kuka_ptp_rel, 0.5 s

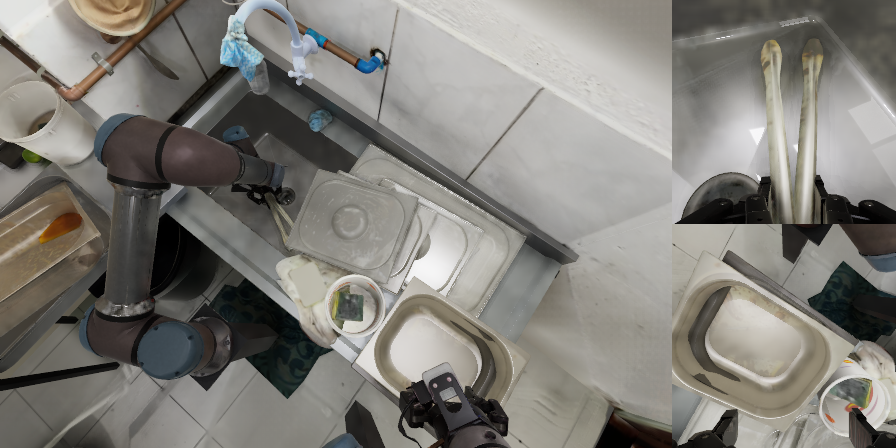R joints 76 -133 119 -87 -78 -45, 279 -166 343, 23 15 -96, -54 84 0, 88. L joints 113 -29 96 -132 -114 -41, 466 509 -247, -20 -51 -83, -94 35 0, 36. Camera 251 37 998, 23 18 -96, 61 -79 0

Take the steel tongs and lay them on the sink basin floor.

L: PTP_REL {A1 0.06, A2 0.14, A3 -0.03, A4 -0.10, A5 -0.11, A6 -0.13}
L: GRIP(59.1)
